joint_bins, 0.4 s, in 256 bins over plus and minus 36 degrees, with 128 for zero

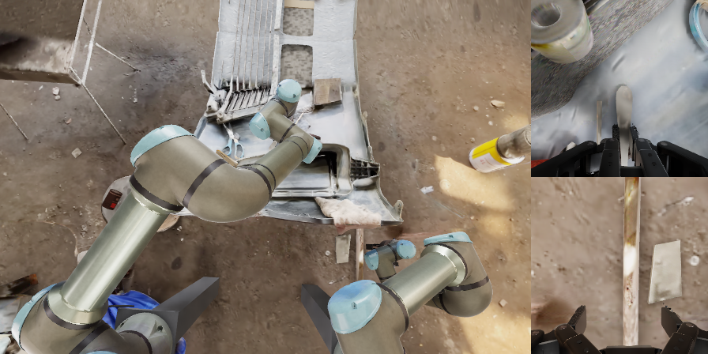R joints 23 31 69 -190 -90 -67, 275 -593 210, -1 0 -100, 0 100 0, 87. L joints 55 -14 59 -127 -92 -7, 684 -37 624, -14 7 -99, 45 89 0, 14. Camera 286 -15 1715, 21 1 -98, 7 -100 0

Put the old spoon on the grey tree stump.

128 128 128 128 128 128 255 130 108 138 138 127 130 1
